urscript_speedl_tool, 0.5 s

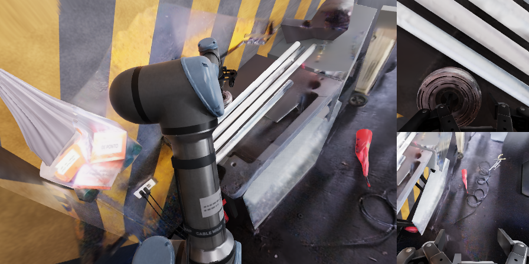R 430 340 102, 25 89 39, 87 -3 -49, 88. L -64 707 748, 0 100 -1, -22 -1 -98, 61. Camera 736, -19 76 62, 97 24 0

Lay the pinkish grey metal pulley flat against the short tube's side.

speedl(in_tool([0.000, 0.000, 0.000, 0.00, 0.00, 0.00]), a=5) # right
rq_move(0) # right
speedl(in_tool([0.000, 0.000, 0.003, 0.00, 0.00, 0.00]), a=5) # left
rq_move(78) # left
